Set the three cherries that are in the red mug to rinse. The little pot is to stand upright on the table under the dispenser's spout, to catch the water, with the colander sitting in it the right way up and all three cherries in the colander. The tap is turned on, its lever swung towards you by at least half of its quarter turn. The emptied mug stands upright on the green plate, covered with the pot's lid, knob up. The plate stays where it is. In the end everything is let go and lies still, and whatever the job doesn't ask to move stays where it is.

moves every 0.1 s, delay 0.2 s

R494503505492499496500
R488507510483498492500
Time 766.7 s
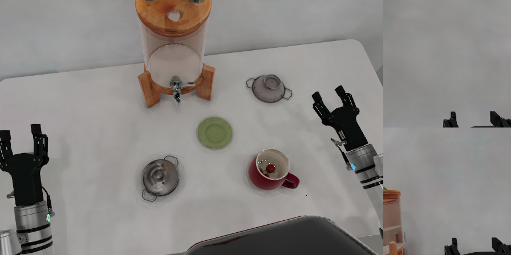C564 R580656350466489594592517535062e596618251 L417635315483463591597476508062e445620221

R484507512475498487500e537483440
R481507514469498483500e544475466
R477507515467497481500e552467504
R477506515467497480500e556457546
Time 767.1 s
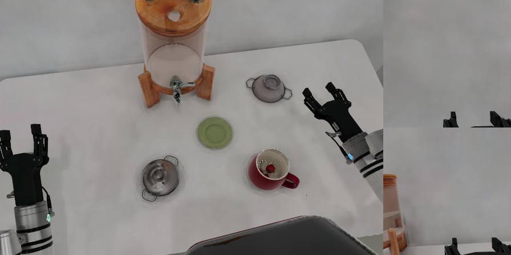C564 R575660355464513592593516534062e605615241 L417635315483463591597476508062e445620221

R473509513465495482500e549444585
R480503519470495479500e527432610
R485497523476495482500
R485498523478496485500
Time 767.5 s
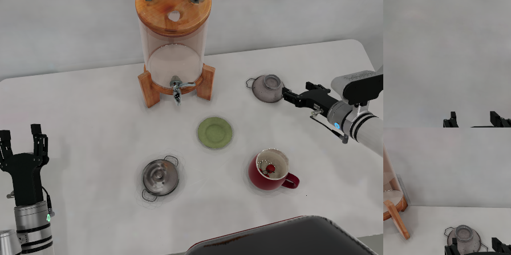C564 R564667359469561573594510532062e620599258 L417635315483463591597476508062e445620221

R488495521483498489500
R488493517489499493500
R495498508494500497500
R497500502
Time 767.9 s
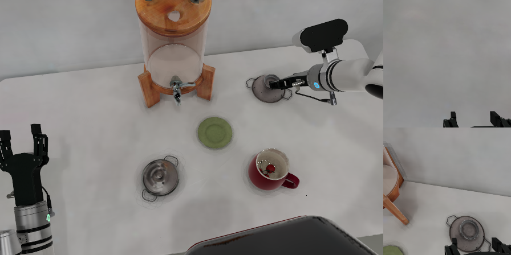C564 R559667365481585550594501535062e612578289 L417635315483463591597476508062e445620221

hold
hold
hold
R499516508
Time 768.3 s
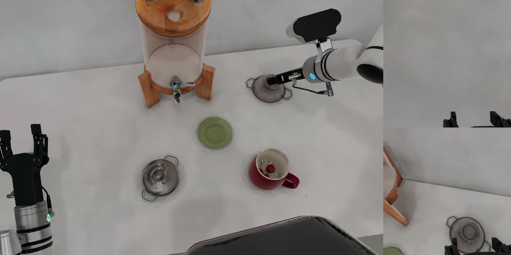C564 R558667367482587547594500535062e608576293 L417635315483463591597476508062e445620221

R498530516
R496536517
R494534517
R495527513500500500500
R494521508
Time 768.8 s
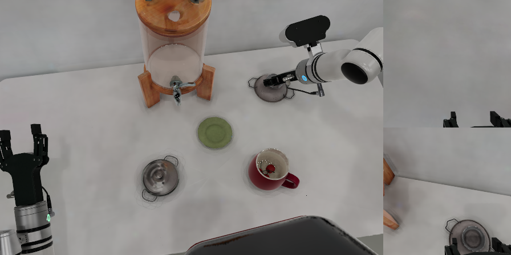C564 R558678373483587547593499536062e601583294 L417635315483463591597476508062e445620221

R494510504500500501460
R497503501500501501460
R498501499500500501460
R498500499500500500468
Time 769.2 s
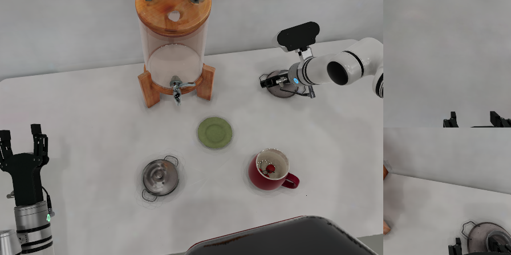C564 R557685376483587547593499536041e593588295 L417635315483463591597476508062e445620221

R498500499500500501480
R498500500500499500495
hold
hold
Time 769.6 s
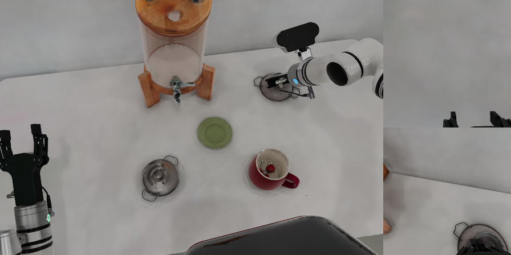C564 R556685376483587547593499536004e593588295 L417635315483463591597476508062e445620221

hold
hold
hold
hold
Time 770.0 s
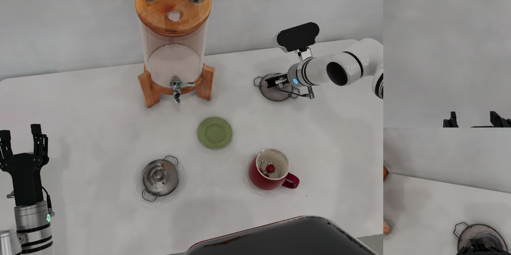C564 R556685376483587547593500536004e593588295 L417635315483463591597476508062e445620221

hold
R501500500500500500514
R501500500500500500512
R501500500500500500509
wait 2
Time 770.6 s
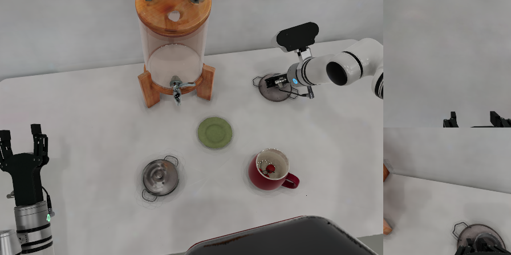C564 R556685376482587547593500536014e593588295 L417635315483463591597476508062e445620221

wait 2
R502494499500500500540
R504487498500500500540
R510488501501500500534
R515492503502500500515
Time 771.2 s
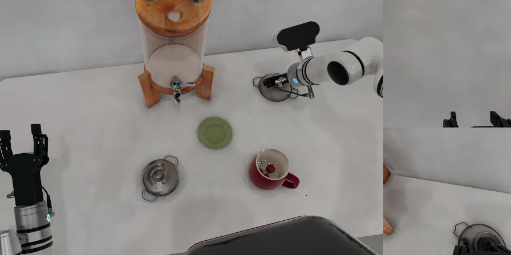C564 R556683375482587547593501536037e594587295 L417635315483463591597476508062e445620221

R514499504502501500506
R511504504502500501500
R505510503
R502514501
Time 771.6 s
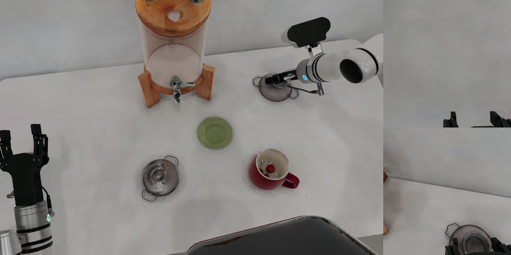C564 R560681377482585549593500536061e598586294 L417635315483463591597476508062e445620221

R497509500500501500460
R497503500500501500460
R497500501501499500460
R498500500500499500460
